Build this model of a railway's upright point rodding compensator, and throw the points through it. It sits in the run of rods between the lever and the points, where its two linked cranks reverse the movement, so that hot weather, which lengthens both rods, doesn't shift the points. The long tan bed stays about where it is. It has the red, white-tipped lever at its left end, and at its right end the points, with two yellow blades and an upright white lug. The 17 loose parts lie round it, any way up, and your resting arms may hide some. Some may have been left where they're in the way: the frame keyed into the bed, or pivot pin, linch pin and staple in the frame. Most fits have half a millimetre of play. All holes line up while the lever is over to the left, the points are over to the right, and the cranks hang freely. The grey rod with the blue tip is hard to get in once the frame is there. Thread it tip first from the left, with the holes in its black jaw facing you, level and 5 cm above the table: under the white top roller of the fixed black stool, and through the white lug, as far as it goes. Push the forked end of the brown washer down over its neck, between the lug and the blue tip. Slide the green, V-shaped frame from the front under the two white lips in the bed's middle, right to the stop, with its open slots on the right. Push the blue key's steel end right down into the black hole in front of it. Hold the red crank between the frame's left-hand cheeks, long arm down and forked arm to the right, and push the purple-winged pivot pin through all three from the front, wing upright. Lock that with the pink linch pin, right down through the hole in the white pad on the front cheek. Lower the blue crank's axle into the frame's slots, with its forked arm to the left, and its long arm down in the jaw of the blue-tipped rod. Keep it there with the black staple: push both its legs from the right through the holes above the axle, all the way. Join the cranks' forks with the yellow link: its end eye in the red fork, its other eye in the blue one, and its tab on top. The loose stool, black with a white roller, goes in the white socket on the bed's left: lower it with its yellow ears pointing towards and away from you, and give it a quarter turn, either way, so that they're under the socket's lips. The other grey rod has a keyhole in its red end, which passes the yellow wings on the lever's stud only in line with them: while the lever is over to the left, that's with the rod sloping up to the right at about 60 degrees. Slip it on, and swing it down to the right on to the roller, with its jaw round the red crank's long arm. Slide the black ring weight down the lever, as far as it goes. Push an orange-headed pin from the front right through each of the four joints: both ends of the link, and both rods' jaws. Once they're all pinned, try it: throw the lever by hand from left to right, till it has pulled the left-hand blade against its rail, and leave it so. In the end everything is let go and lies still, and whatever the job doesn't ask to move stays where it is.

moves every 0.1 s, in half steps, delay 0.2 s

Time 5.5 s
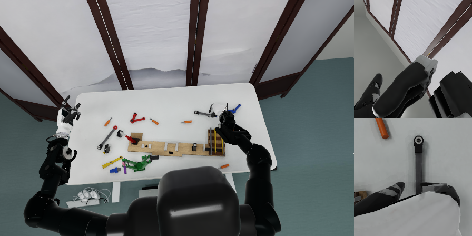C562 R546773405447584514522498598023e579705313 L378705385538443573430534563097e381697265

hold
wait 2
R508510510499498503500
R516516515498496501500
R513512512
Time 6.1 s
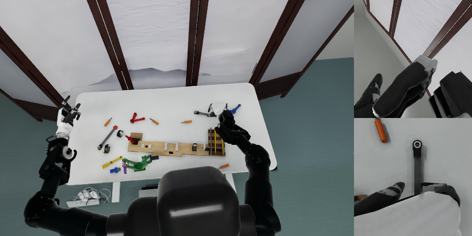C562 R546773406445582514521498598023e578706313 L378705385538443573430534563097e381697265

R500510506
R496514501
R497516499
R499516498
